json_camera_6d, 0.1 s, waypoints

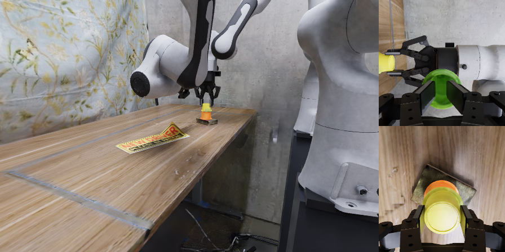R 87 -115 1040, 0 97 25, 91 11 -41, 39. L 0 -185 845, 41 -22 89, -1 -97 -24, 20. Camera 254, 0 -97 -25
{"right": {"position": [0.087, -0.115, 1.040], "rotation": [0.421, -0.225, 0.879, 0.907, 0.106, -0.407], "gripper": 0.039}, "left": {"position": [0.000, -0.185, 0.845], "rotation": [-0.914, -0.090, 0.396, -0.009, -0.970, -0.242], "gripper": 0.020}}

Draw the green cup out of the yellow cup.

{"right": {"position": [0.086, -0.109, 1.041], "rotation": [0.419, -0.231, 0.878, 0.908, 0.107, -0.405], "gripper": 0.000}, "left": {"position": [-0.001, -0.185, 0.846], "rotation": [-0.913, -0.092, 0.396, -0.008, -0.970, -0.243], "gripper": 0.050}}
